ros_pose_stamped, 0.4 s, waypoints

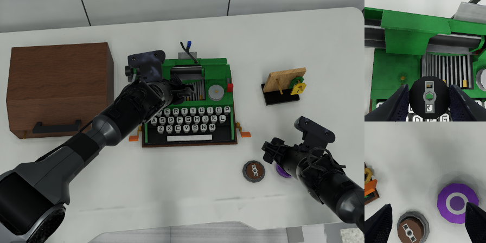R 266 -265 85, 45 1 -89, -46 -86 -24, 69. L 424 -10 132, 50 -21 -84, -1 -97 23, 37. Camera 23 -17 946, 37 -2 -93, -7 -100 0
right_pose: {position: {x: 0.2663, y: -0.2650, z: 0.0855}, orientation: {x: -0.938, y: 0.260, z: -0.221, w: 0.065}}
right_gripper: {position: 0.0692}
left_pose: {position: {x: 0.4238, y: -0.0100, z: 0.1321}, orientation: {x: 0.959, y: 0.025, z: 0.257, w: 0.114}}
left_gripper: {position: 0.0372}

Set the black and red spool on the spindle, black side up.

right_pose: {position: {x: 0.2587, y: -0.2874, z: 0.0537}, orientation: {x: -0.953, y: 0.287, z: -0.092, w: -0.023}}
right_gripper: {position: 0.0700}
left_pose: {position: {x: 0.4423, y: 0.0100, z: 0.1010}, orientation: {x: 0.942, y: -0.009, z: 0.337, w: 0.011}}
left_gripper: {position: 0.0271}
